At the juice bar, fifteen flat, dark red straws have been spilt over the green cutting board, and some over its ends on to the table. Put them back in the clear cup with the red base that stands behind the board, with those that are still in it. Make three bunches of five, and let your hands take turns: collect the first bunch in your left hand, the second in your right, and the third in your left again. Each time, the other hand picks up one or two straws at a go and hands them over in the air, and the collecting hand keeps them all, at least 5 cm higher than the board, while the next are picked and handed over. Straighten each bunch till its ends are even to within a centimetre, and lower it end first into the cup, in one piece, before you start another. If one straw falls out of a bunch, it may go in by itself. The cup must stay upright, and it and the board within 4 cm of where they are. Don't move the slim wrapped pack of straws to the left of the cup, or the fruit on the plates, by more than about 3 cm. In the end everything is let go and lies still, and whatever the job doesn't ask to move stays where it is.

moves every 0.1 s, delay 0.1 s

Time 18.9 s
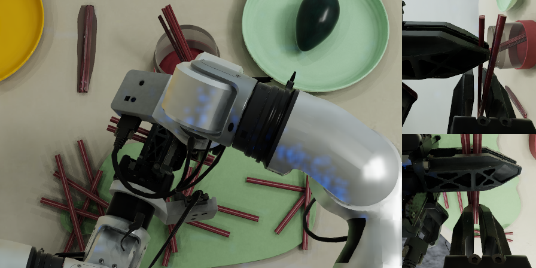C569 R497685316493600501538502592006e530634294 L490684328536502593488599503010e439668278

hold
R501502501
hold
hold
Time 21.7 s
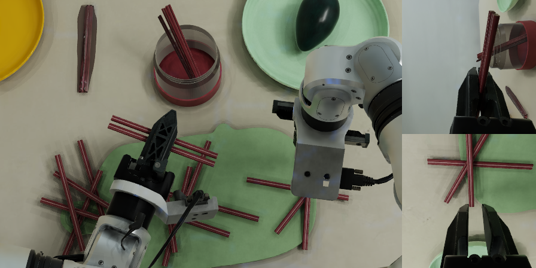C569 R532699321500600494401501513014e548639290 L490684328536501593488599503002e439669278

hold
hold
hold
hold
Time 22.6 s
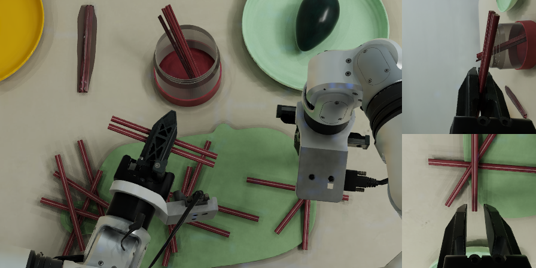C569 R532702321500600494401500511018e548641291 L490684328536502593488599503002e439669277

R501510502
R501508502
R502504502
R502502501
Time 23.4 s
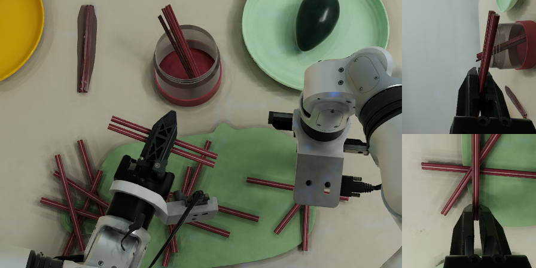C569 R532706321500600494401500510005e547643291 L490684328536502593488599503002e439669277

R501493501
R500486500
R493476502501506499496
R487470504501512497496
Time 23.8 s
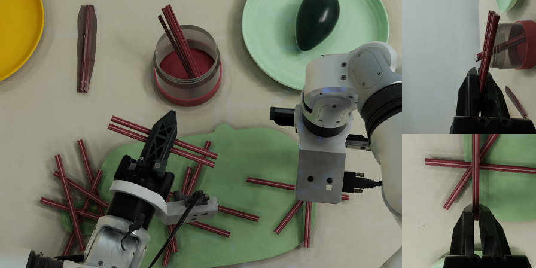C569 R532701322501600495401502512005e547641291 L490684328536502593488599503002e439669277

R484477504502526493496
R485485503503537491496
R488492501504545489496
R490493501505547488496
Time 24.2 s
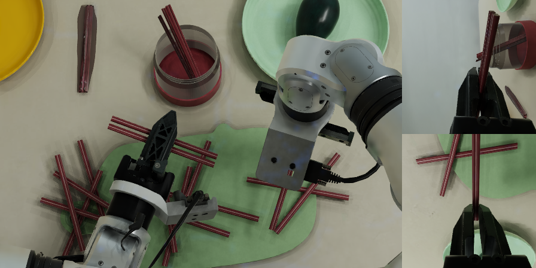C569 R528695324509600499409508541005e547635291 L490684328536502593488599503002e439669277

R491494501505547488496
R492493502505547489496e480499507
R492493503503547499496
R489492504504547510496
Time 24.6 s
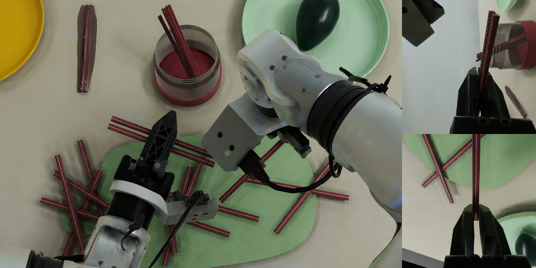C569 R524693324521598496446515583005e542633292 L490684328536502593488599503002e439669277

R488492504505546517496
R486492504506545518496
R483492504506544519496
R480492504505544519496
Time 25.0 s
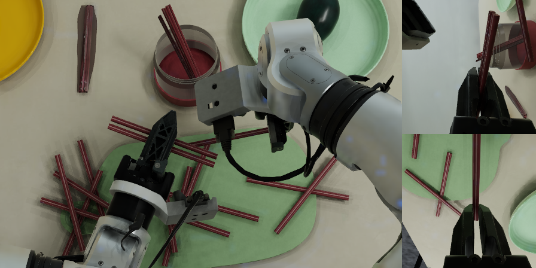C569 R521691325501600496496504600005e543634292 L490684328536502593488599503002e439669277

R470488506504534515496
R461484507503524511496
R460484504502513506496
R465485500501507503496
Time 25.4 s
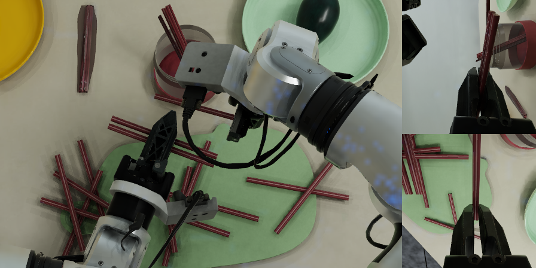C569 R510688326485599502533503594005e541635292 L490684328536502593488599503002e439669277

R479490499
R491494500
R498496502
R497497501
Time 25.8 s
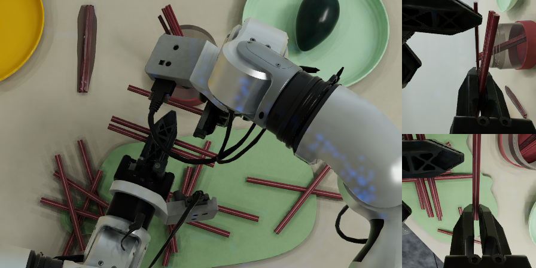C569 R504686326484599503537503593005e536634293 L490684328536502593488599503002e439669277

R498497501
R498497501
R498497500
R499498500
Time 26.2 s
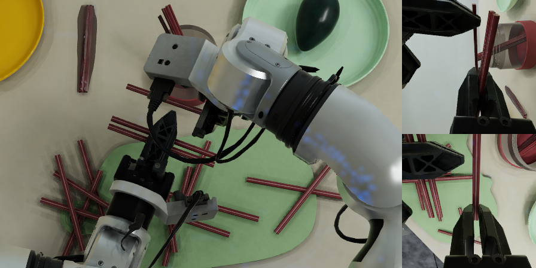C569 R503685326483599503537503593005e535634293 L490684328536502593488599503002e439669277

hold
hold
hold
R501502499501499501496 L500500500500500500517
R502503497502497502496 L500500500500500500517
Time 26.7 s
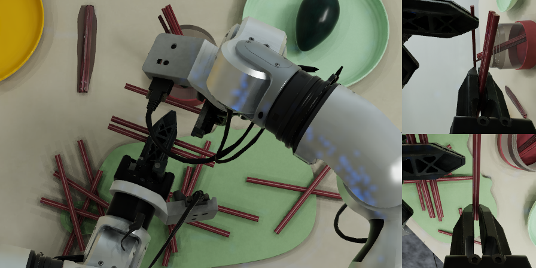C569 R503685326483598504536503593005e536634293 L490684328536502593488599503004e439669277

R498504488501497502496 L500500500500500500512
R492503479
R489501476
R490500478
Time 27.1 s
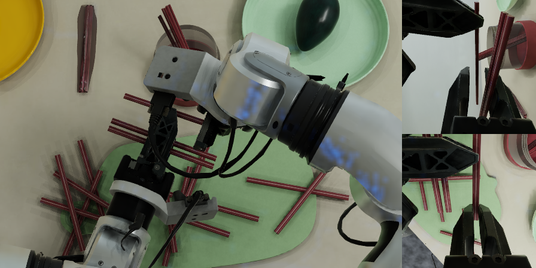C569 R502686322481598505534501594005e539635293 L490684328536502593488599503018e439669277

R495500487
R497501493
R498501497
R499502498e500497500
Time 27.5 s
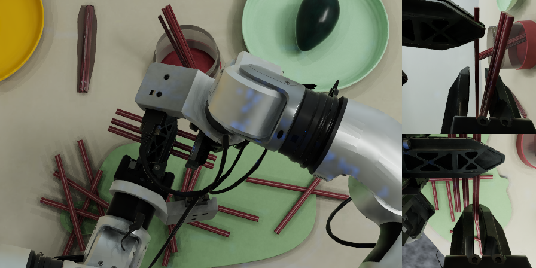C569 R501685318481598506535501594005e540637293 L490684328536502593488599503018e439669277

R499502498e500497500
R499502498
hold
hold
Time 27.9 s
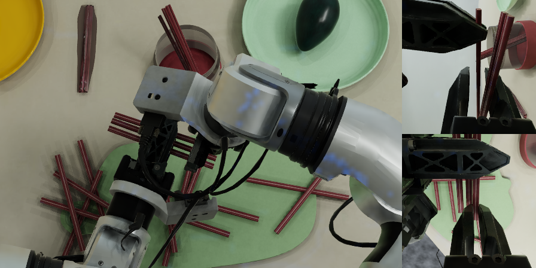C569 R501686318481598505534502594005e540636293 L490684328536502593488599503018e439669277

hold
hold
hold
hold
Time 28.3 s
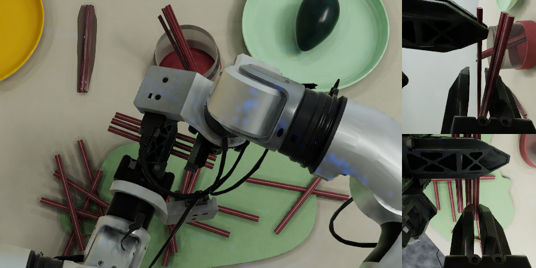C569 R501686318481598505534502594005e540636293 L490684328536502593488599503018e439669277

hold
hold
R501500501
hold
R501499502 L500500500500500500492
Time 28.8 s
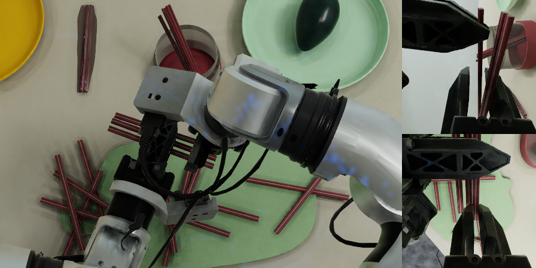C569 R501686318481598505534502594005e540636293 L490684328536502593488599503018e439669277

R501499501 L500500500500500500492
R501499502 L500500500500500500495
hold
hold
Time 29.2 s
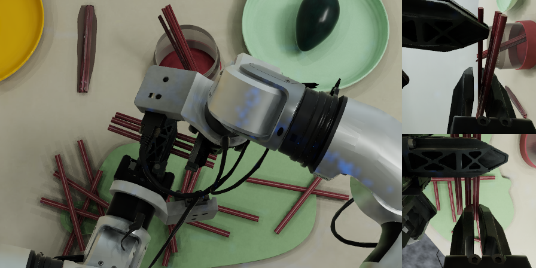C569 R501686318481598504534503594005e540636293 L490684328536502593488599503011e439669277

hold
R500499501500500500514
R500499500500500500509
R501498500500500500505
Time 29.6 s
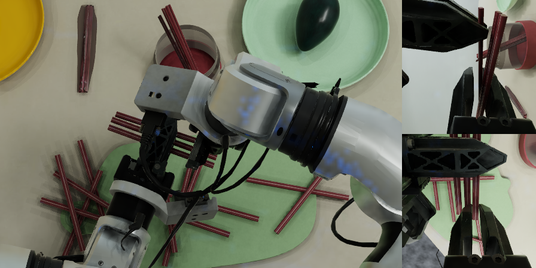C569 R501686318481598505534502594011e540636293 L490684328536502593488599503011e439669277

R501496499e501489498
R506490497e506483495 L500500500500500500489
R510486492 L500500500500500500489
R527491491498494500500
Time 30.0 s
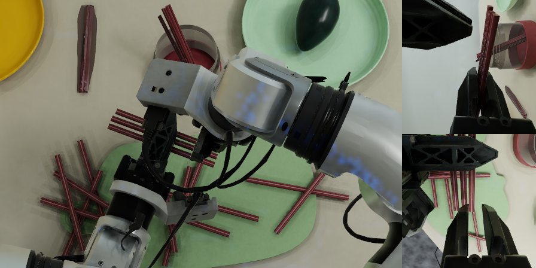C569 R502682319481598507534500594014e542632291 L490684328536502593488599503003e439669277

R539496492498487500500
R543507498500472499500
R538515499500460498500
R535520500500452498500
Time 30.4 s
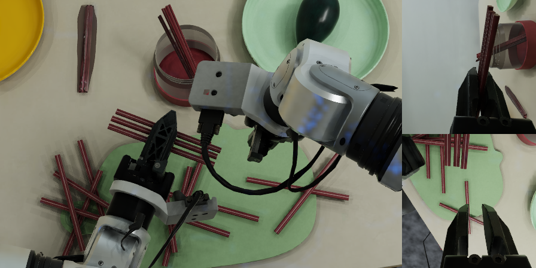C569 R516681318479598502517501599014e552628286 L490684328536502593488599503002e439669277

R535521500500451497500
R535522501501452498500
R534522502501452498500
R532523502501456499500 Le498504496
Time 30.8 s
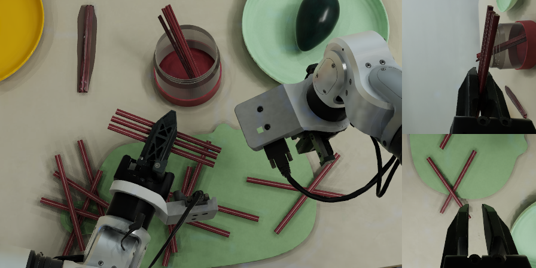C569 R528688319483598492461501592014e557633284 L490684328536502593488599503002e439669277

R530523503501459499500 Le498504495
R524525502500472500500 L500497501
R518526502501482500500 L500498501
R511517501501493500500
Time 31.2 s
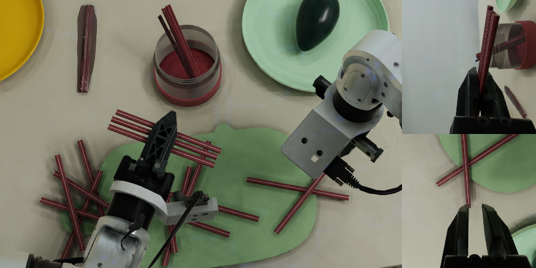C569 R537697320489598486426502567014e556641287 L490684328536502593488599502002e439670276

R504507500
hold
hold
hold
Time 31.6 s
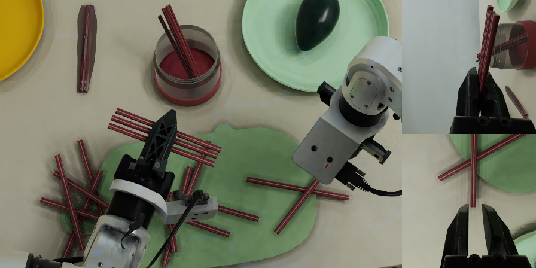C569 R539700320490599486422501563014e555643287 L490684328536501593488599503002e439670276

hold
hold
hold
hold
hold
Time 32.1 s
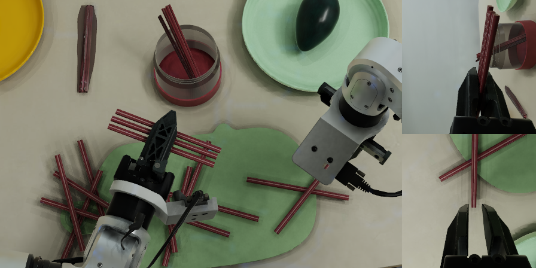C569 R539700320490599486423501563014e555643287 L490684328536502593488599503002e439670276

hold
R500506500500500501505
R501511499500500501505
R501514499
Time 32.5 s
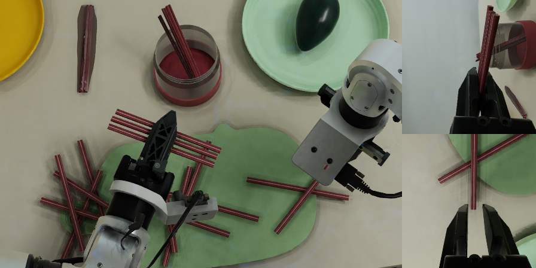C569 R539701320489598486423501564017e555644287 L490684328536502593488599503002e439670276

R501515499
R501513500
R501510500
R501506501
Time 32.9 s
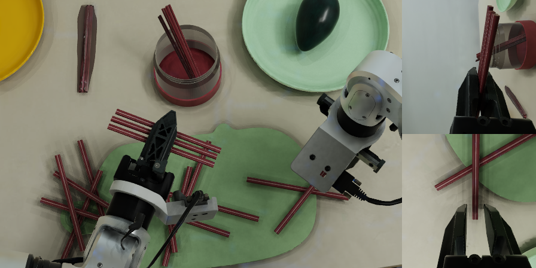C569 R539706319488598486423500564018e554646287 L490684328536502593488599503002e439670276

R501503500
R501501500500499498482
R501501500500499498482
R502501500500499499494
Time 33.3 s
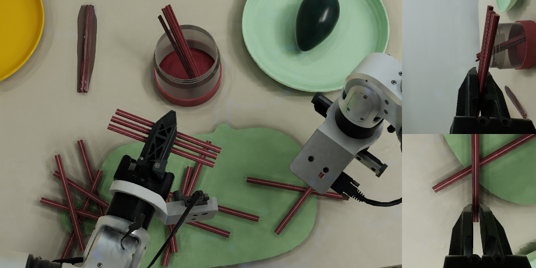C569 R539707319488598486423500564006e554647288 L490684328536502593488599503002e439670276

hold
R501493500
R500486499
R489474504500503498496
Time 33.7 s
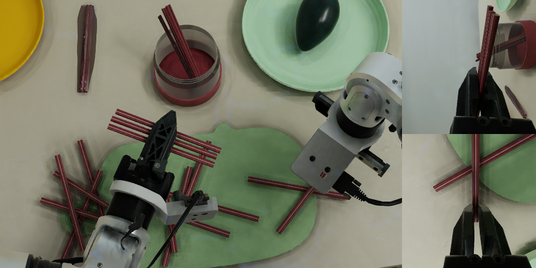C569 R539706320489598486423501563005e554646288 L490684328536502593488599503002e439670276

R478466508501507498496
R470469510502520492496
R469476510503531487496
R470483509504538483496
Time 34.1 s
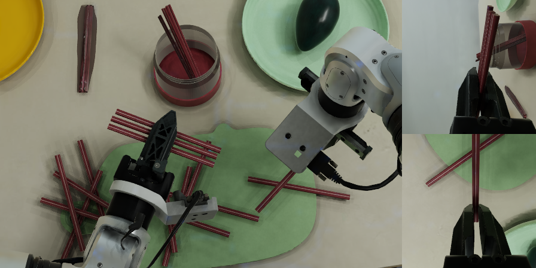C569 R532695323495599490432504573005e552639288 L490684328536502593488599503002e439670276

R472487507504541482496
R474489507503542491496
R475488507503542502496
R474487508504541514496
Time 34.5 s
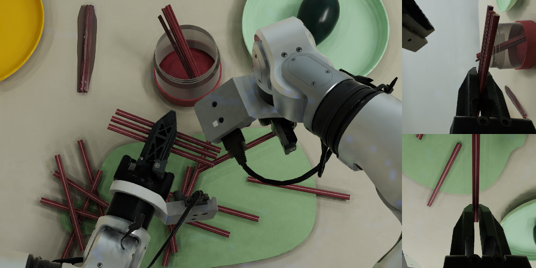C569 R522691325508599494472508596005e543634292 L490684328536502593488599503002e439670276

R469485510506540520496
R467486508505536521496
R467488505504532520496
R467490500503522515496
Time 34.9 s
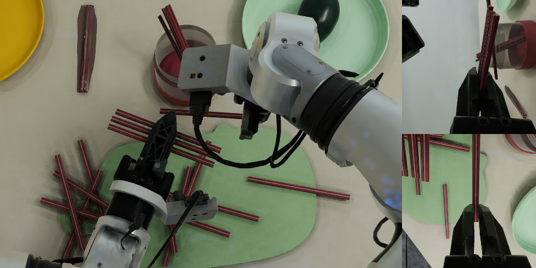C569 R512688328486599501518502598005e541635292 L490684328536502593488599503002e439670276

R467490497502514510496
R478492497501506505496
R488495498500502503496
R496496500
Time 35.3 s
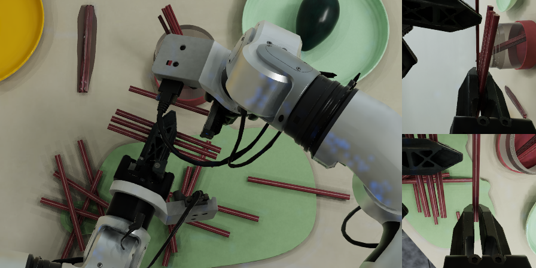C569 R504686327477597505534503594005e539636293 L490684328536502593488599503002e439670276

R496497500
R497497501
R497497501
R497498501
R498498501
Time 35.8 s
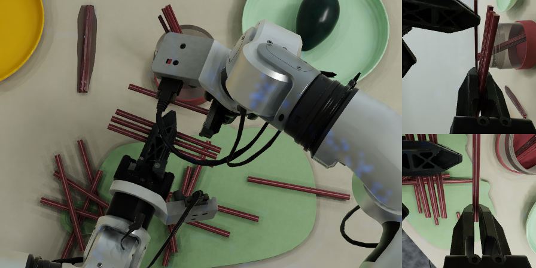C569 R503685327476597506534503594005e539636293 L490684328536502593488599503002e439670276

R499499500
R499499500
hold
hold
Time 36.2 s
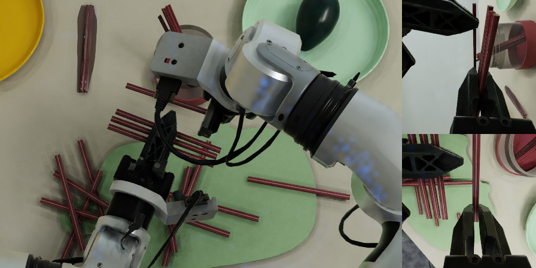C569 R503685327476597506534503594005e539636293 L490684328536502593488599503002e439670276

hold
R501501498 L500500500500500500517
R501503496500501499496 L500499500500500500517
R498503489 L500500500500500500512
R495503483
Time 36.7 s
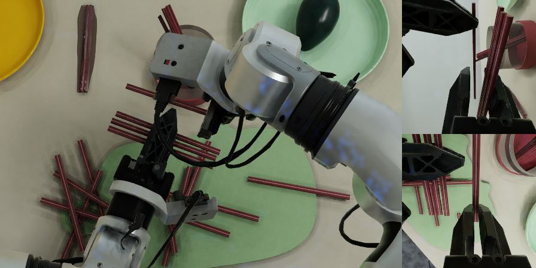C569 R503685326476597507535502594005e540636293 L490684328536502593488599503017e439670276

R494501482
R494501484
R497501490
R499501495
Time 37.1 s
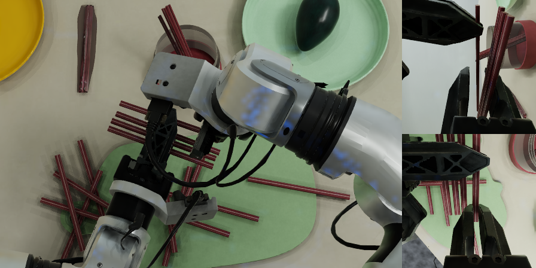C569 R501685321477597507535502594005e541638293 L490684328536502593488599503018e439670276

R500501498
hold
hold
hold
hold
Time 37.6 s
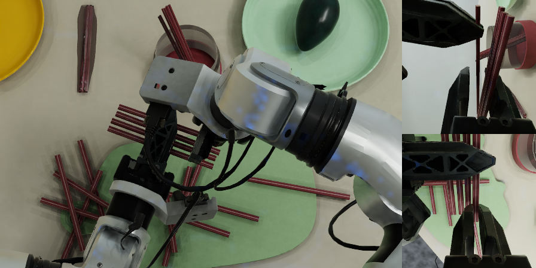C569 R501685320477597506535502594005e541638293 L490684328536502593488599503018e439670276

hold
hold
hold
R500499500 L500500500500500500491
R499499500 L500500500500500500491
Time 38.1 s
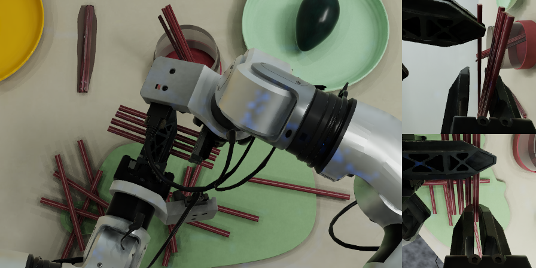C569 R501686320477597506535503594005e541638293 L490684328536502593488599503016e439670276

R499499500500500500514 L500500500500500500495
R499498501500500500509
R499497500500499500505
R501496500
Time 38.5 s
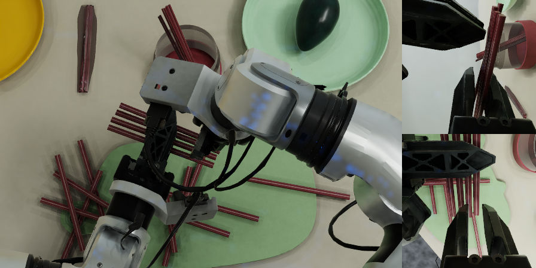C569 R501685320477597506535503594014e541638293 L490684328536502593488599503009e439670276

R507490498e507485496 L500500500500500500490
R513484496e512479493 L500500500500500500490
R527489489
R538498484499498501500
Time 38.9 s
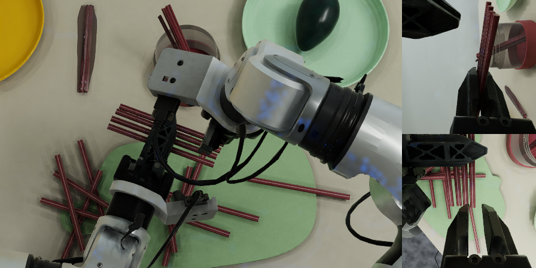C569 R504681320476597507535502594014e545634290 L490684328536502593488599503002e439670276

R549510483501495504500
R552519481502491506500
R553528483504488507500
R549531484504486508500
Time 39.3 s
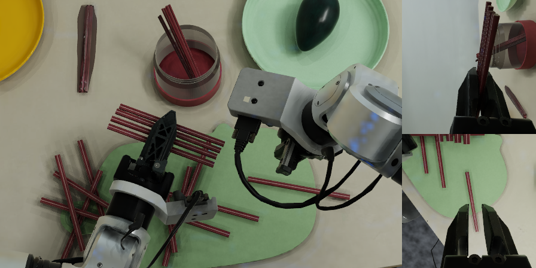C569 R524684315471595508534503594014e562634280 L490684328536502593488599503002e439670276

R542533487504487507500
R536532490505488506500
R524530495504492504500
R517528497502495502500 Le499504496
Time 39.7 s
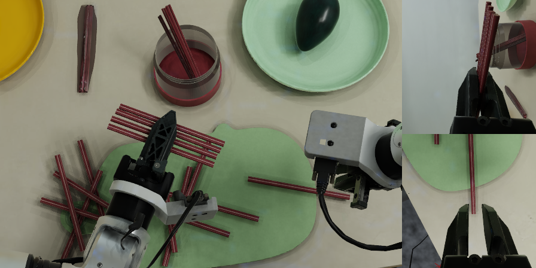C569 R539696310462592507522502598014e571638268 L490684328536502593488599503002e439670276

R508517499 Le499504496
R505509499
R502503499
R502503498
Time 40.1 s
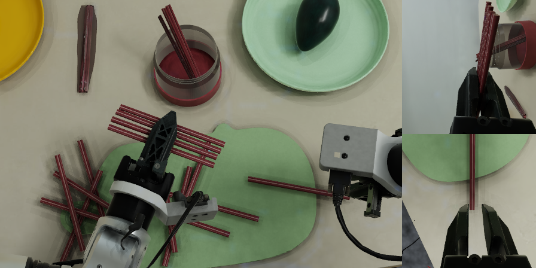C569 R542700310460591507519501598014e572640268 L490684328536502593489599503002e438671275

R502503498
R502503498
R502503498
R501502499
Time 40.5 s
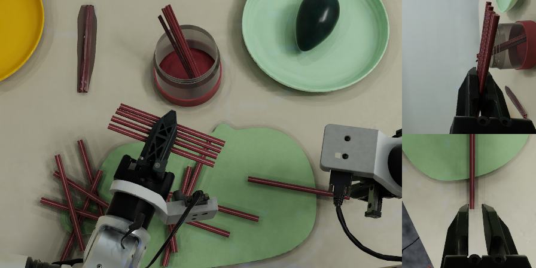C569 R542701310460592507519501598014e572640268 L490684328536502593488599503002e438671275

hold
hold
hold
hold
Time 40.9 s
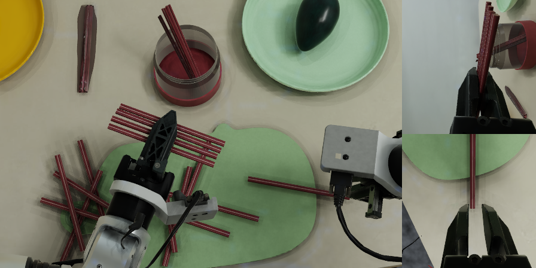C569 R542701310461592507519501598014e572640268 L490684328536502593488599503002e438671275

R498506499500500500505
R497511499500500500505
R497515499
R497515500
R498513501
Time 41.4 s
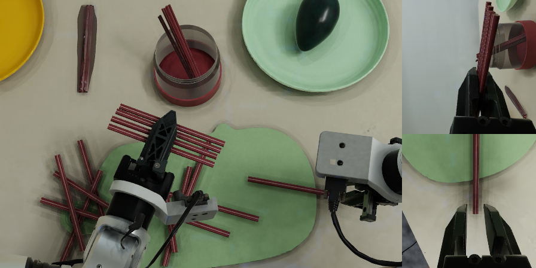C569 R541705309460592506519502598018e572642269 L490684328536502593488599503002e438671275

R499510501
R500505501
R500502501
R500500501501500500482
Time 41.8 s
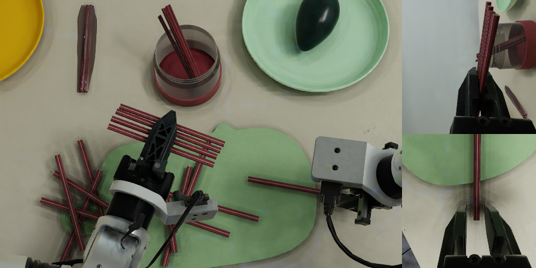C569 R541709309461592506519501598018e571644269 L490684328536502593488599503002e438671275

R500500500500500500482
R500500500500500500494
hold
R500493500
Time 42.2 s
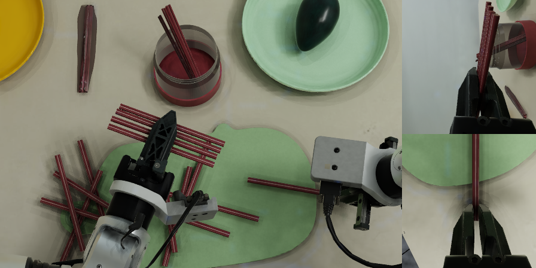C569 R541709310460592506519501598005e571643270 L490684328536502593488599503002e438671275

R500485500
R491473508
R481466516500501501496
R466465527499504502496
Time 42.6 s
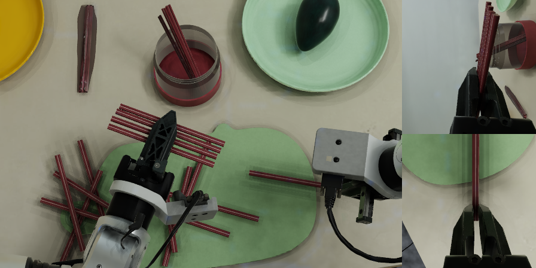C569 R540703312462592508519500598005e570641271 L490684328536502593488599503002e438671275

R457467533498507502496
R450470536498510502496
R450471536498513501496
R451476528499512502496
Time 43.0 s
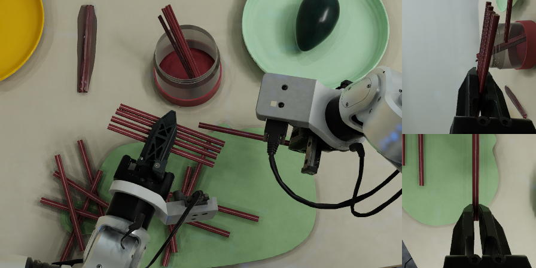C569 R523692322461592508523501597005e562639281 L490684328536502593488599503002e438671275

R453479521499511502496
R462484508500508501496
R468487498500505501496
R483491496e492503504
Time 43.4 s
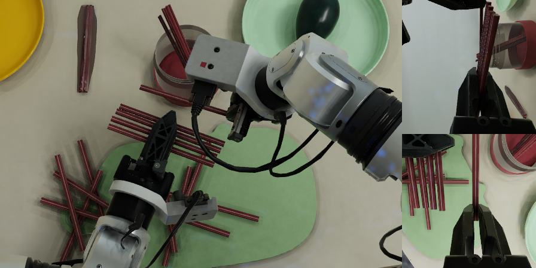C569 R506686328462592512535503594005e550638290 L490684328536502593488599503002e438671275

R490493497e496503502
R496494501
R498495502
R498496501
